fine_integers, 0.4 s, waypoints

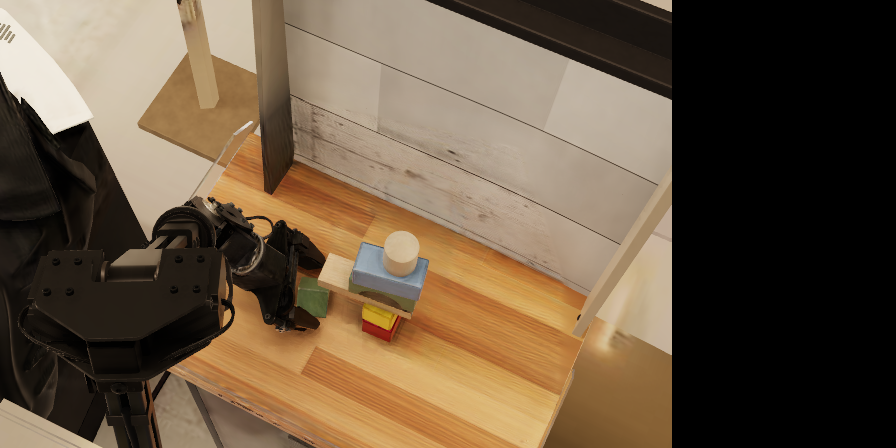R 295 44 18, 20 -50 -84, -93 -36 -1, 52. Camera -4 -128 874, 39 19 -90, 43 -90 0
29509,4440,1814,22639,-15657,6677,5180

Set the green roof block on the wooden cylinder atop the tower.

29476,4045,1745,22516,-15845,6641,4478
